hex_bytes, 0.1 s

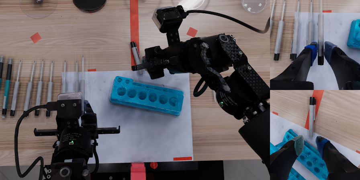R 34 648 148, -46 88 13, 86 41 30, 19. L -112 656 57, -2 71 70, 100 0 3, 9. Camera 698, 0 99 13, 100 0 0

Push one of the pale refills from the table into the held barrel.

805800804800800800CA4800800800800800800FFF
